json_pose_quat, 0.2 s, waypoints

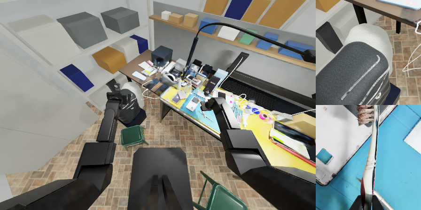R 544 -327 60, 26 4 -97, 5 -100 -2, 9. L 602 283 162, 84 12 -52, 3 -98 -17, 99. Base. Camera 220 27 675, 50 -1 -87, 0 -100 0
{"right": {"position": [0.544, -0.327, 0.060], "rotation": [0.015, -0.991, -0.023, -0.131], "gripper": 0.009}, "left": {"position": [0.602, 0.283, 0.162], "rotation": [0.083, -0.873, 0.030, -0.480], "gripper": 0.099}, "base": [0.000, 0.000, 0.000]}

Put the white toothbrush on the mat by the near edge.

{"right": {"position": [0.507, -0.346, 0.061], "rotation": [0.032, -0.977, -0.161, -0.135], "gripper": 0.002}}
